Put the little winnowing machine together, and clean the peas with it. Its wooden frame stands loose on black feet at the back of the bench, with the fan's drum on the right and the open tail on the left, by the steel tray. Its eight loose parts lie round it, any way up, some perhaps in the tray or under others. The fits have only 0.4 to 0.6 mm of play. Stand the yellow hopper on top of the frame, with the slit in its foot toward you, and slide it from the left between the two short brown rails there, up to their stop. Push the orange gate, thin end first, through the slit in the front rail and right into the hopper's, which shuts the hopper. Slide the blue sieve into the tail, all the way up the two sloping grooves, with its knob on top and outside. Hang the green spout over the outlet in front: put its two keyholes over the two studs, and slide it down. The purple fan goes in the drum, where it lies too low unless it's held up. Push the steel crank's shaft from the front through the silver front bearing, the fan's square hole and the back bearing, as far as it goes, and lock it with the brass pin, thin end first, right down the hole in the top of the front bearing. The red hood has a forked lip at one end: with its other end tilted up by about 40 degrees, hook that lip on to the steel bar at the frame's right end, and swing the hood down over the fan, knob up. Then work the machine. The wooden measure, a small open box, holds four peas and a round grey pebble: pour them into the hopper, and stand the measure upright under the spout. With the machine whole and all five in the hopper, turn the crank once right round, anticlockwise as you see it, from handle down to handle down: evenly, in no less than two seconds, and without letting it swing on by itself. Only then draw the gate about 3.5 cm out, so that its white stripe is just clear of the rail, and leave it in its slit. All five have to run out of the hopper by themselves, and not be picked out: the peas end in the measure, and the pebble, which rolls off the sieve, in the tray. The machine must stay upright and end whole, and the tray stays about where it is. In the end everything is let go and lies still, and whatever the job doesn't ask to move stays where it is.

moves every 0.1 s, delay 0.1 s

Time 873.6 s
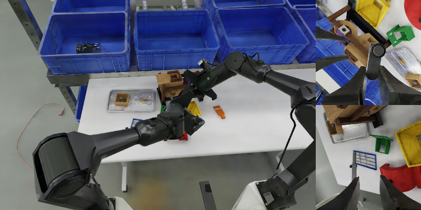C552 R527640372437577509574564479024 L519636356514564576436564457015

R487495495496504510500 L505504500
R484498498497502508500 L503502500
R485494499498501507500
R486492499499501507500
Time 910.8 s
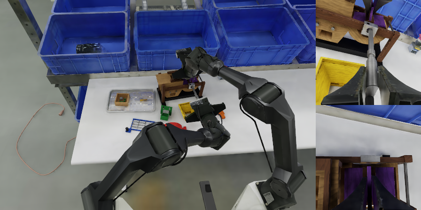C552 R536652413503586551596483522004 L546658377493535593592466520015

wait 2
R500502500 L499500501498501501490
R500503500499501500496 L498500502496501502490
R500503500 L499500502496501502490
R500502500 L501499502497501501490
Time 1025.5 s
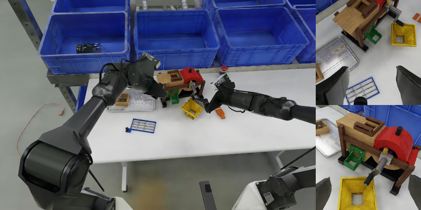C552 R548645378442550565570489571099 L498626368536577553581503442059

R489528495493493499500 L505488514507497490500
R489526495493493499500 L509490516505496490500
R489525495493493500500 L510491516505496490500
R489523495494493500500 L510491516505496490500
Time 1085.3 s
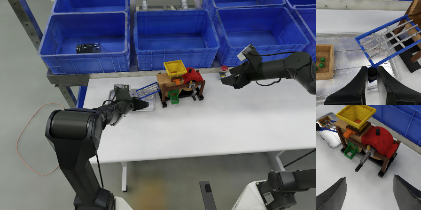C552 R565622380441564549565501576059 L477664387528556578596479481011

L503500497
L504499498
L506498499
L506498500501502500490
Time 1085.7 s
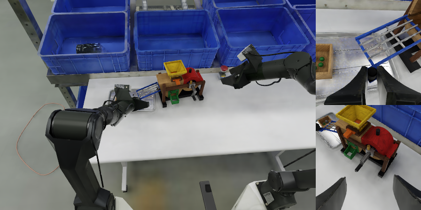C552 R565622380441564549565501576059 L478664387528556578596478481011

L504498502
L504498504501504500490
L504498505502505500490
L504498505501504500490
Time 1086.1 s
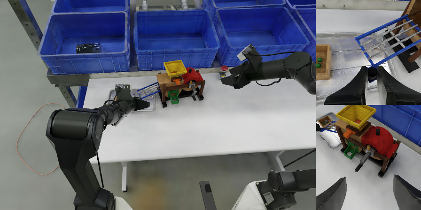C552 R565622380441564549565501576059 L479664387529556578596479480011

L505498503501503500490
L505498502
L505499502
L506498503
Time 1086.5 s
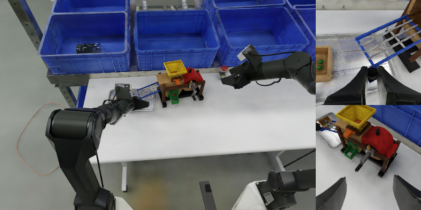C552 R565622380441564549565501576059 L478664388529556577596479479011

L505498502
L505498502
L505499502
L505498501
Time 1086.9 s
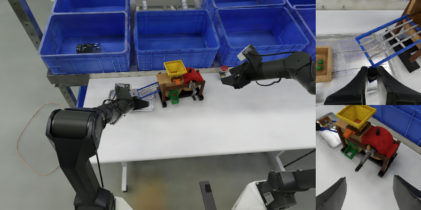C552 R565622380441564549565501576059 L478664388529556577595479479011

L505498501
L505498501
L505498501
L505498501
L503499498501500499490
L501499494501498499490
L501500494
L500500493
L500499493
L499499493
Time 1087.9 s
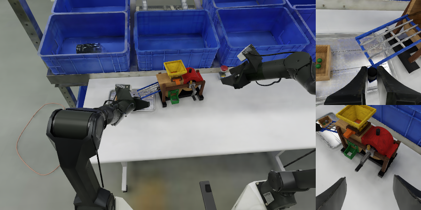C552 R565622380441564549565501576059 L479664388529556578596478480011

L500499494
L502498495
L502498496
L503498498500502501490
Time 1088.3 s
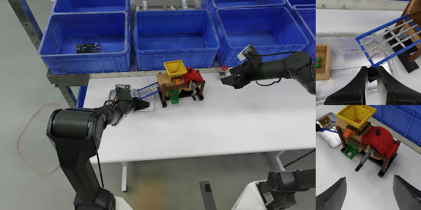C552 R565622380441564549565501576059 L479664387529556578596478481011

L504498500501503501490
L504497502501504501490
L505497504501505501490
L507496506502506500490
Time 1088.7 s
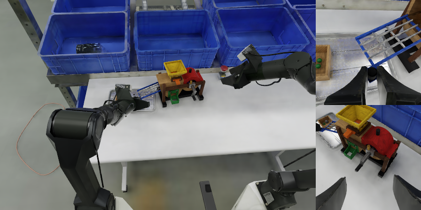C552 R565622380441564549565501576059 L479664388529556578596479480011

L508497505502505500490
L508497503502504499490
L509496501502503499490
L505498499
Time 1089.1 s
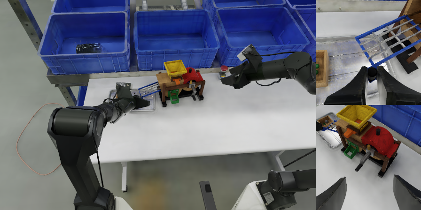C552 R565622380441564549565501576059 L480664390532555577595479476011

L502498498
L502498498
L502498498
L502498498
L502498498
L501499498
L501499498
L501499498
L501499498
L501499499
hold
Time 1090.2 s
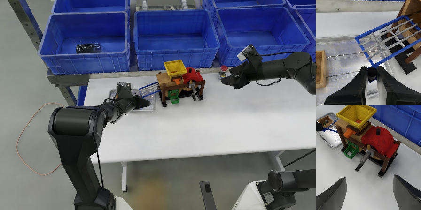C552 R565622380441564549565501576059 L480664389533555577594478475011

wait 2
L502498502501503502490
L503497505501505503490
L505496506501505502490
L508496507501505502490
L512496508501504501490
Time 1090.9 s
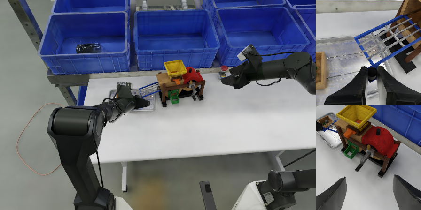C552 R565622380441564549565501576059 L480664389534555576594480473011

L515495508502503501490
L518495508
L521495508
L520495508
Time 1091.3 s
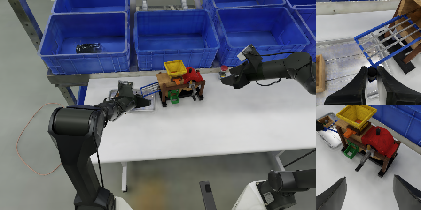C552 R565622380441564549565501576059 L481663390534556576594481472011

L519495507
L517495506502503499490
L517495506502504499490
L517495506502504499490
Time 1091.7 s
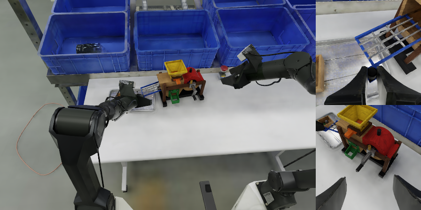C552 R565622380441564549565501576059 L482663390532557576595481474011

L517495506502504499490
L517495506502504499490
L517495506502504499490
L517495506502504499490
L517495506502504499490
L517495506502504499490
L517495506502504499490
L517495506502504499490
L511496506502505499490
L505497505503505499490
L500498505503506499490
L496499504503506500490
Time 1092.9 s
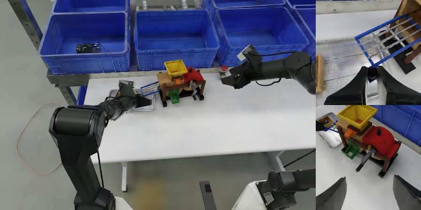C552 R565622380441564549565501576059 L482663391534556575594481472011

L495499504502505500490
L495499504502503500490
L495500504
L495501505
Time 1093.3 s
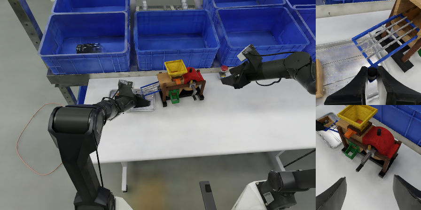C552 R565622380441564549565501576059 L482663391539554574592482466011

L495500505
L495500504
L495500504
L495500504
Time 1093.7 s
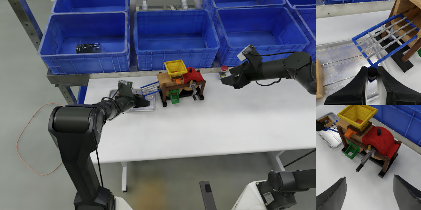C552 R565622380441564549565501576059 L482663391539554574592481465011

L496500504
L496500504
L496499503
L496500503
